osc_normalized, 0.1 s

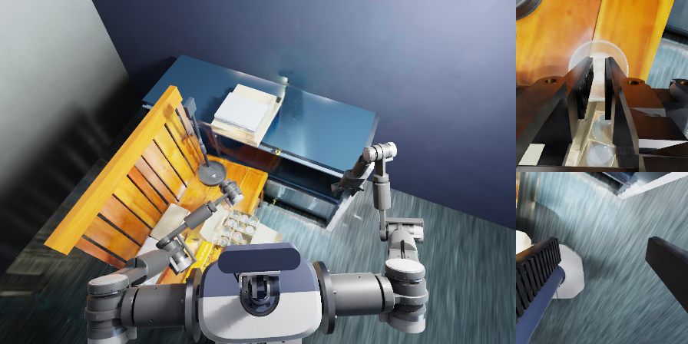R 461 -414 294, 0 2 -100, -2 -100 -2, 73. L 567 92 124, 30 -6 -95, -19 -98 0, 11. Camera -85 8 1479, 50 -3 -86, -5 -100 0

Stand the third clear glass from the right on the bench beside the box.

[0.000, 0.000, 0.000, 0.000, 0.000, 0.000, -0.98, 0.004, 0.005, -0.036, 0.000, 0.000, 0.000, 0.47]
